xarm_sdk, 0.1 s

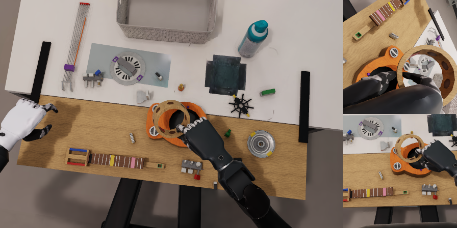R 423 -39 167, 18 65 -73, 59 53 61, 9, tips -16 99 166, -15 135 175, -33 104 137, -39 104 115, -53 104 115. L 407 333 174, 5 -52 -85, 91 -33 25, 41, tips 42 103 149, 42 168 146, 50 116 106, 63 116 91, 86 113 82. Camera 297 -33 1038, 20 3 -98, 14 -99 0
right.set_servo_cartesian([423.3, -38.9, 167.4, 140.2, -17.0, 145.4])
right.set_gripper_position(112)
right.move_thumb(-15.8, 98.7, 166.0)
right.move_index(-15.1, 135.4, 175.3)
right.move_middle(-33.4, 104.2, 136.6)
right.move_ring(-38.9, 104.4, 115.3)
right.move_little(-53.4, 104.1, 114.8)
left.set_servo_cartesian([407.1, 333.0, 174.2, 163.6, 27.0, 62.4])
left.set_gripper_position(584)
left.move_thumb(41.8, 103.0, 149.0)
left.move_index(41.9, 168.4, 145.9)
left.move_middle(50.0, 116.5, 106.4)
left.move_ring(62.6, 115.8, 91.1)
left.move_little(85.6, 113.3, 82.0)

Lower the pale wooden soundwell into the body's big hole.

right.set_servo_cartesian([400.5, -26.2, 175.4, 136.3, -13.7, 150.1])
right.set_gripper_position(0)
right.move_thumb(-15.8, 98.6, 166.0)
right.move_index(-15.1, 135.5, 175.3)
left.set_servo_cartesian([407.1, 332.7, 174.1, 163.5, 27.0, 62.3])
left.set_gripper_position(636)
left.move_thumb(41.8, 103.4, 148.9)
left.move_index(41.9, 168.0, 145.8)
left.move_little(85.5, 113.3, 82.0)
